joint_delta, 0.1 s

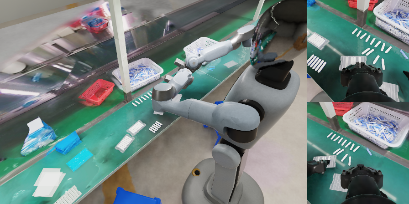R joints 23 36 -78 96 103 -33 23, 574 -207 51, 45 19 -87, 40 -92 0, 0. L joints -18 -88 75 -75 -147 -21 -80, 536 -54 20, 40 21 -89, 46 -89 0, 8. Camera -13 731 1016, 43 -55 -72, -79 -61 0

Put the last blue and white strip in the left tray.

R501503502505500503501522 L499500500499499500499512
